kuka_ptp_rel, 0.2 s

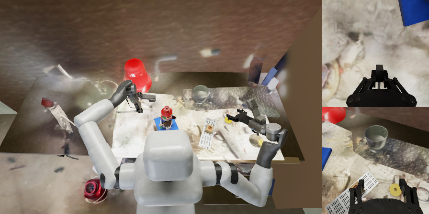R joints -20 44 54 -118 13 57 72, 369 -418 227, 75 35 -57, 42 -91 1, 72. L joints -94 32 111 -70 -33 31 -65, 505 163 55, 0 -16 -99, -100 -1 1, 15. Camera -124 25 1135, 52 -1 -86, -3 -100 -1

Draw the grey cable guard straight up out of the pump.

L: PTP_REL {A1 0.93, A2 -0.56, A3 0.24, A4 0.48, A5 0.27, A6 0.02, A7 0.92}
L: GRIP(0.0)
